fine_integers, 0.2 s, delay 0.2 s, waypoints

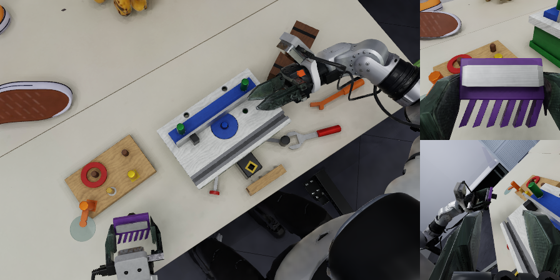R 290 -76 183, 18 98 -3, 70 -15 -70, 37. L 253 236 109, 87 -39 -28, -44 -89 -13, 64. Camera 164 128 771, 20 -15 -97, -59 -81 1
29012,-7640,18268,-15762,-5018,-7547,3716,25302,23584,10947,22979,-6563,17652,6375

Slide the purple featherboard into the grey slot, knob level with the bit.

27906,-6216,19329,-13151,-3657,-6332,3822,25281,17553,13718,19153,-8352,20302,2221
